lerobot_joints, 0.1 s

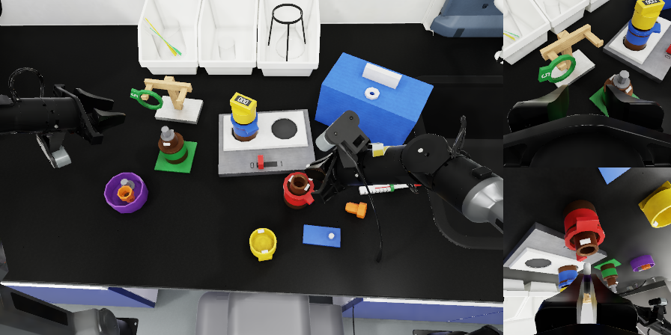R joints 20 86 -51 53 37 -64, 297 -76 133, 32 62 -71, -77 61 18, 7. L joints 27 101 -73 -56 65 -81, 408 326 166, 54 -58 -61, -74 -68 0, 41. Camera -9 4 697, 48 6 -87, 4 -100 -4
{"right_j1.pos": 20.3, "right_j2.pos": 85.7, "right_j3.pos": -50.5, "right_j4.pos": 53.2, "right_j5.pos": 37.2, "right_j6.pos": -63.9, "right_grip.pos": 9, "left_j1.pos": 27.2, "left_j2.pos": 100.9, "left_j3.pos": -73.1, "left_j4.pos": -56.0, "left_j5.pos": 64.6, "left_j6.pos": -80.9, "left_grip.pos": 48}

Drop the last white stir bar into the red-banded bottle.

{"right_j1.pos": 23.3, "right_j2.pos": 87.0, "right_j3.pos": -49.0, "right_j4.pos": 61.4, "right_j5.pos": 30.9, "right_j6.pos": -80.3, "right_grip.pos": 0, "left_j1.pos": 27.2, "left_j2.pos": 100.9, "left_j3.pos": -73.1, "left_j4.pos": -56.0, "left_j5.pos": 64.6, "left_j6.pos": -80.9, "left_grip.pos": 49}
